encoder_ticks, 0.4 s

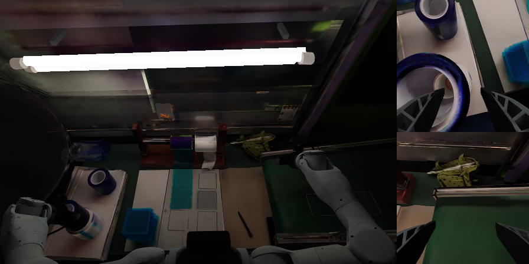R joints -102 22 97 -96 116 45 -7, 494 -422 320, 58 4 -81, 7 -100 0, 80. L joints -112 -43 148 -86 -74 22 -57, 227 613 303, 30 -7 -95, -27 -96 -1, 50. Camera -65 6 1245, 63 3 -77, 1 -100 -3
885,2300,3152,950,3363,2557,1966,80,769,1564,3729,1075,1211,2301,1394,50

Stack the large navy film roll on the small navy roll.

885,2300,3152,950,3363,2557,1966,80,768,1511,3711,1105,1216,2299,1313,51
